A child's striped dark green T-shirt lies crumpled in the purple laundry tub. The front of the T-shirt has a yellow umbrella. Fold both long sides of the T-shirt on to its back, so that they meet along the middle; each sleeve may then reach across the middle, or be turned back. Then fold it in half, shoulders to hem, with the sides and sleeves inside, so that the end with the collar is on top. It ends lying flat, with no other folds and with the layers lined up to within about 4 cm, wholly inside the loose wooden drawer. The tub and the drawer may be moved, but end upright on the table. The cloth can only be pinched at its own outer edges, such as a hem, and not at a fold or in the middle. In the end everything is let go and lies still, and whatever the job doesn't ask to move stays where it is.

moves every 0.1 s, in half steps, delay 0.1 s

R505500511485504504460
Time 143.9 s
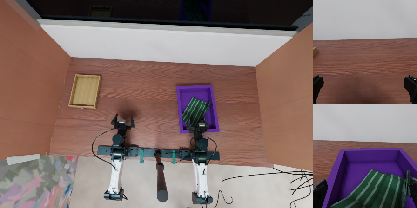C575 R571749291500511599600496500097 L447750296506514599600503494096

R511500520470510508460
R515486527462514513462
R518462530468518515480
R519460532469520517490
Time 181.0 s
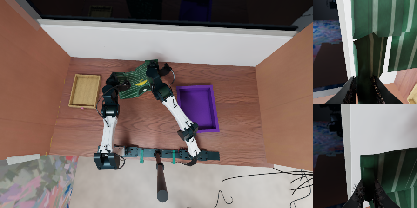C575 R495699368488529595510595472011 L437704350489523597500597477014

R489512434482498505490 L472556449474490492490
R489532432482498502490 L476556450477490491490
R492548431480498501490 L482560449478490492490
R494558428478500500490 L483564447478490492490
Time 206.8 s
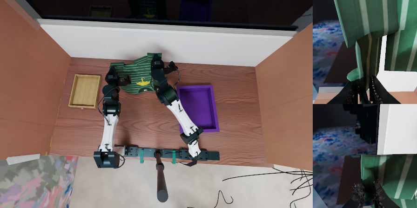C575 R502674366491506599499600494011 L440688355491499600499600501012

R538490560518512491490 L538464558517510500490
R530506559517508490490 L533476554514508500490
R527504560520504492490 L532476556517506500490
R531512565520504492490 L535480563517506500490
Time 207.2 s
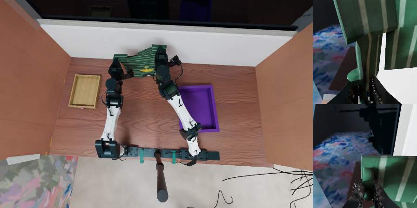C575 R508670374497491600498600509011 L445685366495491599499600509012

R526534569512502489490 L531494560513506499490
R516544565508500488490 L525494551512506501490
R509536547505498489490 L522484532510504500490
R507524539507498490490 L522478525510504500490
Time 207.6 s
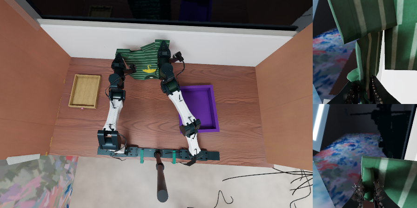C575 R511671382498481598499598519011 L447688374496487599499599513012

R511516534508498491490 L523474523513504499490
R511520537508498491490 L522478528513504499490
R512526540506498492490 L522488528508504498490
R511526537506496492490 L521490526507504500490
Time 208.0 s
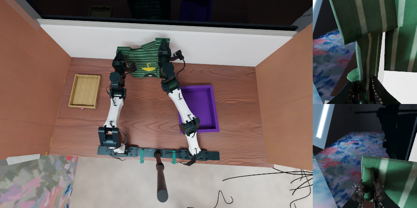C575 R512671385497476597500597524011 L448687377497484599499599516012

R511520534507496493490 L523484523510504500490
R513514531507496493490 L521480522510504500490
R511516530505498493490 L521480519508504498490
R509516526503500492490 L520480514508504498490
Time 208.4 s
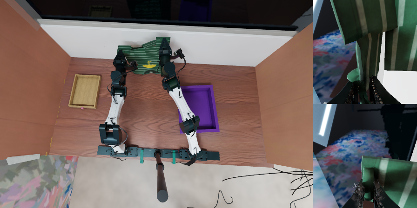C575 R513673388495473596500596527011 L449689380498483599499599517012

R509508518503500495490 L518480510508504498490
R510500514 L519478508508504498490
R511498512 L519480508506504499490
R511498512 L517482507506504499490
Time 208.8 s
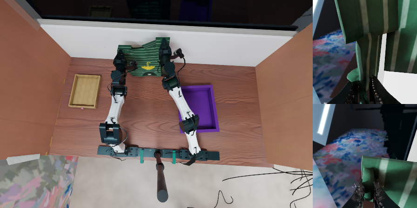C575 R512674389494473596501596527011 L449688381498482598499598518012

R512502511 L514486505506504499490
R507504507 L508492503
R501502503 L503496502
R496502502
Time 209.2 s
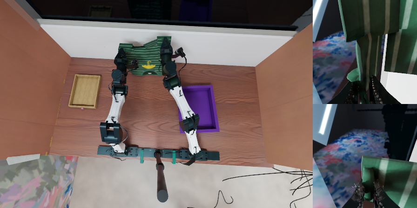C575 R514674390494471596502596529011 L451686382499480598499598520012

hold
hold
hold
hold
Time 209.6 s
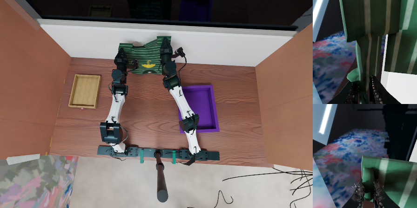C575 R514674391494471596502596529011 L451686382500479598499598521012

hold
hold
hold
hold
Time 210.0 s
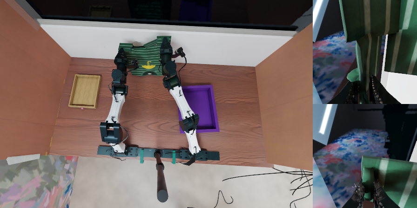C575 R514674390494471595502596529011 L451686382500479598499598521012

hold
hold
hold
hold
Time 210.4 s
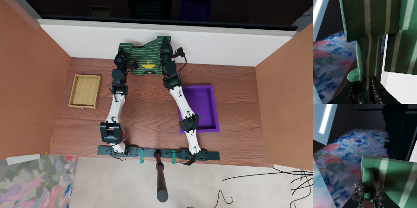C575 R514674391494471596502596529011 L451686382500479598499598521012

hold
hold
hold
hold
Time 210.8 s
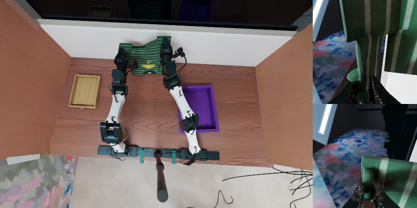C575 R514674391494471596502596529011 L451686382500479598499598521012

hold
hold
hold
hold
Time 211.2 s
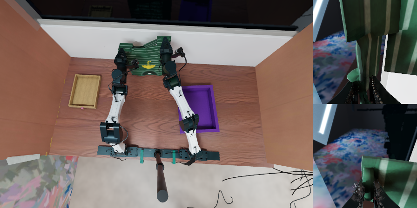C575 R514674391494471596502596529011 L451686382500479598499598521012

hold
hold
hold
hold
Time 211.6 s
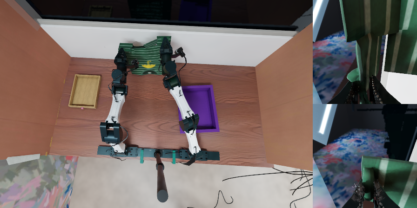C575 R514674391494471596502596529011 L451686382500479598499598521012

hold
hold
hold
hold
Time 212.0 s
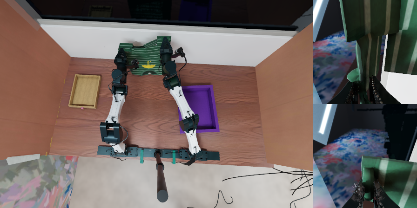C575 R514674391494471596502596529011 L451686382500479598499598521012

hold
hold
hold
hold
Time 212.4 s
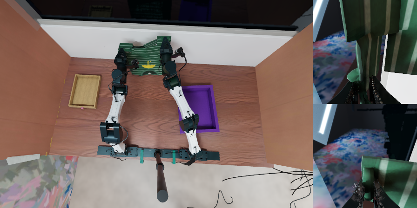C575 R514674391494471596502596529011 L451686382500479598499598521012

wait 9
R495518479490502500490 L494516477496498499490
R488536458480504501490 L488532453491496499490
R485546437473504501490 L484548431487496498490
R481518414477504506490 L480534416491496499490
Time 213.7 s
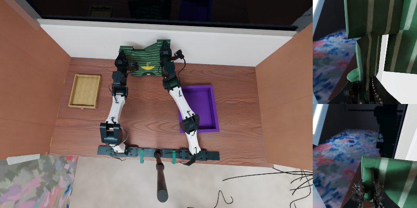C575 R513684390494481598506598519011 L451692379500484599499599516012

R484500404478504507490 L478522412494494498490
R490500406480506508490 L475524413492494497490
R483510415475504507490 L463528416487490498490
R472522425469500506490 L452532418481488496490
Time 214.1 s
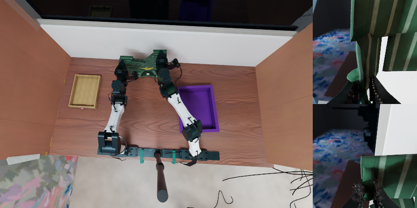C575 R508690378495497600506600503011 L450698367499491600499600509012

R478510444478500507490 L453522438485488497490
R471502446480496508490 L445520438485486497490
R468498444475494507490 L443530434478484497490
R470478448483494510490 L447528439480484498490
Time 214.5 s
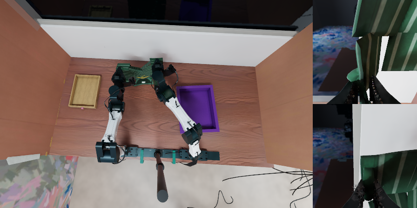C575 R503700370494519598510598482011 L444702358496502600500600498012

R469470442488494514490 L453522438484486499490
R471496436483494510490 L454536432481486496490
R475504437483494508490 L456544433480486498490
R480500430486494510490 L465546435482488498490
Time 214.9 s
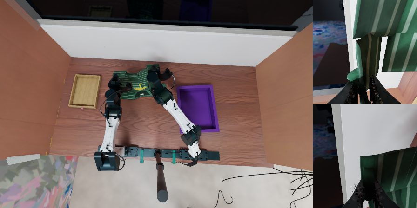C575 R497705363491533594511594468011 L439706349491514599501599486012

R490504423487496508490 L469550435482488498490
R495518416484496506490 L470558434481488496490
R495532416481496504490 L472560432481488496490
R493542418479496502490 L472560432481488496490
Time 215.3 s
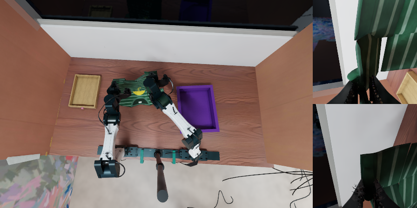C575 R494710353489542590512590459011 L436713339488524596503597476012

R494544421479496502490 L473558433481488496490
R495544419479496505490 L473558433481488496490
R495544419479496505490 L476562433480488498490
R497544420478496504490 L476562433480488498490
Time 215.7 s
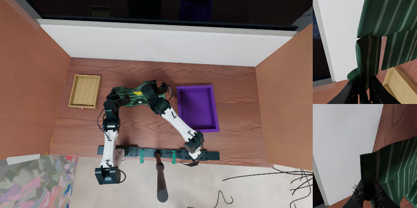C575 R493720342488554583514584448011 L435721330486535593505594466012

R500546420481496504490 L479564435482490498490
R502548419483496503490 L481566436484490499490
R505550416483498503490 L484570435484490499490
R506530439489498505490 L486554454487492498490
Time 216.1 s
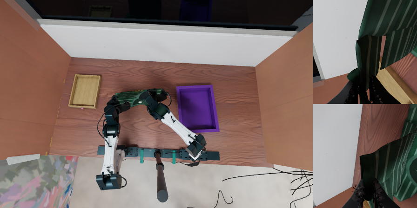C575 R492729331487563576517577439011 L434729320485543589507590458012

R510530439492498504490 L488554453488492499490
R517538434494496501490 L492562448488494499490
R516546424494492501490 L494574438488494499490
R512532440497494501490 L495558455491494499490
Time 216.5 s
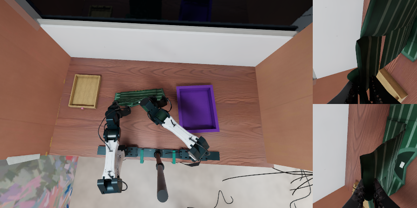C575 R493736322486567573518574435011 L434736314484547587509588453012

R514534441497494501490 L496560453490494500490
R515540435497492501490 L498568450488494499490
R519552423496488499490 L500578440486494500490
R516536441497492501490 L499560456488494499490
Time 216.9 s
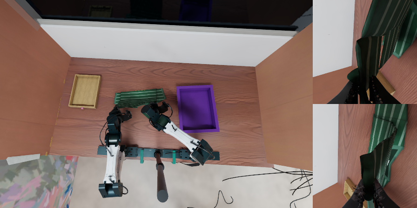C575 R495744313484569571522572434011 L434743307484550585510586451012

R515538443496490499490 L499560456490494500490
R516544438496490499490 L500568451488496499490
R518558425494486498490 L501582442486496500490
R514542441496490499490 L500564458490496500490
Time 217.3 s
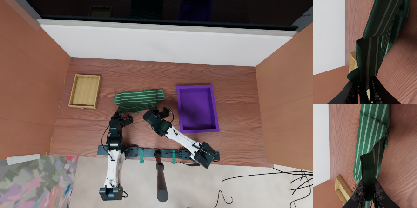C575 R496751305482571568527570434011 L436750300484554583510584447012

R516544445494490498490 L501566457486496500490
R516548445493488500490 L500576451481494499490
R514542451493490500490 L497568459483494500490
R513542453493490500490 L496564463484494499490
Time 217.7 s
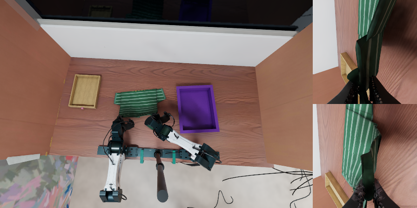C575 R498759298479573565532567433011 L437758294485558580511581443012

R511540456493490500490 L496562463484494499490
R515544454491490499490 L498568460482496498490
R512530465493492500490 L498552472487496501490
R510524468494494501490 L497546476490496500490
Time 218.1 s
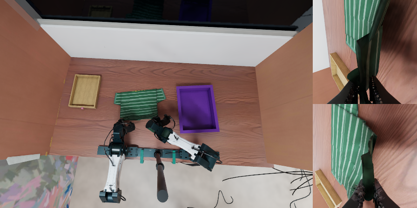C575 R499765293478576561535564432011 L438764289486563576513578438012

R509520470496494502490 L495548475487496501490
R510524468496494502490 L495550472487496501490
R512522469494494501490 L495546475487496501490
R510518471494494501490 L496542478490496500490
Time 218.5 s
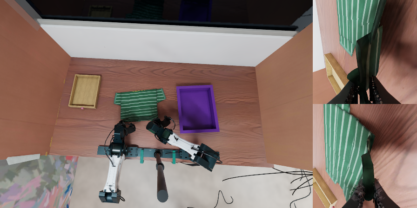C575 R499768291477578559537563432011 L438767287486566574513575436012

R509518472496496502490 L493542478489496502490
R509518472496496502490 L494542477489496502490
R511518474496496502490 L496542478489496502490
R510514478 L495536482492498502490
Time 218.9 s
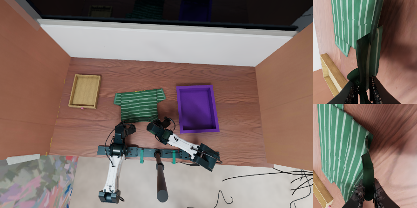C575 R499771289476579557538561431011 L439770286486568573514574434012

R509510480 L491532484493496503490
R508506481 L490530486493496503490
R510504482 L490530486492496504490
R510504482 L490530486492496502490
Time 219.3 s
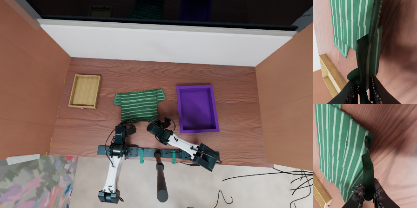C575 R499771288476579556539561431011 L439770285487568573514574434012

R509504484 L492530487492496502490
R506502487 L494520491493498503490
R505502493 L495510494
R502502497 L496506495
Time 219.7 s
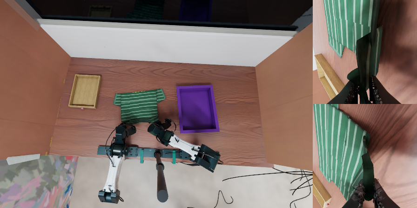C575 R500772286475579556539561431011 L439773284486570570514572432012

L497504498
hold
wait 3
R497470522504504501490 L497468522509500501490
R494438544509510504490 L492436543515500503490
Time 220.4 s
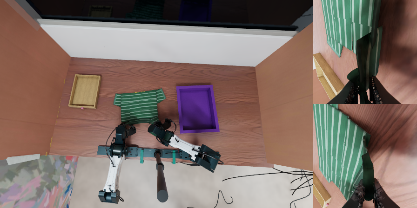C575 R501772286475579556539561431011 L438774284485570570514571432012

R486408566515516506490 L490408561518502505490
R478386585520520509490 L490386571521504505490
R483382595523522509490 L494384576522506503490
R490386600521524505490 L497386575522508503490
